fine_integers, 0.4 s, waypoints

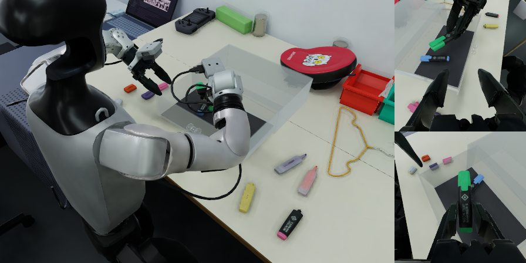R 360 24 106, 31 64 -70, 88 -47 -4, 24. L 294 129 128, 27 -74 -62, -94 -34 1, 51. Camera -181 -432 667, 53 48 -70, 68 -74 0
35956,2394,10639,-22038,-12927,-8971,2434,29405,12932,12805,20061,-13926,9687,5113

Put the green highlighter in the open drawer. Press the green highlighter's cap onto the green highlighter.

38920,3267,6342,-24967,-9406,-9500,654,32448,17392,12029,22781,-10844,10913,5128
